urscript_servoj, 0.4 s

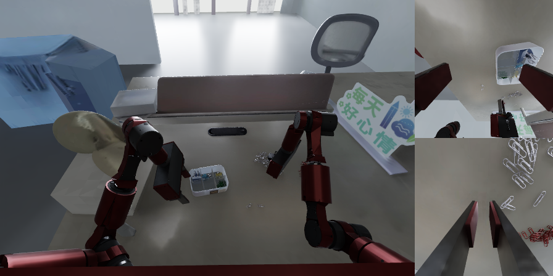R joints 138 -97 -80 -71 -14 115 -57, 561 -286 45, 4 0 -100, 75 -66 3, 15. L joints -110 -116 128 -108 -10 125 -141, 448 72 127, 0 -34 -94, 100 0 0, 92. Torso joints 554. Base. Head 0 45. Camera 92 -5 717, 71 0 -71, -1 -100 -1
servoj([2.4121, -1.7013, -1.3910, -1.2396, -0.2432, 2.0124, -0.9912]) # right
rq_move(214) # right
servoj([-1.9201, -2.0176, 2.2373, -1.8878, -0.1732, 2.1876, -2.4583]) # left
rq_move(0) # left
set_torso([0.554])
set_base([0.000, 0.000, 0.0000])
set_head([0.0000, 0.7801])

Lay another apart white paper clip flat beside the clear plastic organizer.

servoj([2.4438, -1.7182, -1.2188, -1.1696, -0.3933, 1.9625, -0.7637]) # right
rq_move(217) # right
rq_move(3) # left
set_base([0.000, 0.000, -0.0001])
